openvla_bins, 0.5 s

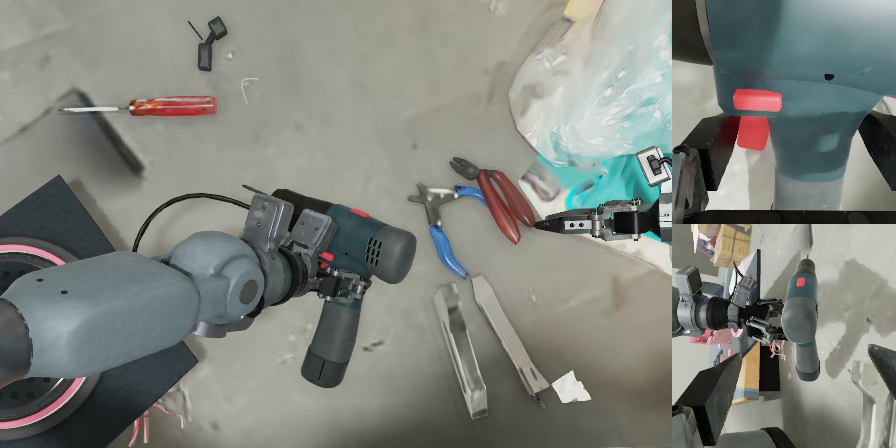R 246 -3 1115, -93 3 36, 36 -10 93, 83. L 11 66 1237, 46 4 88, 84 29 -46, 70. Camera 1336, 0 -23 -97

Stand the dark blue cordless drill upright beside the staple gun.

128 128 128 128 128 128 210 145 153 99 176 178 138 74
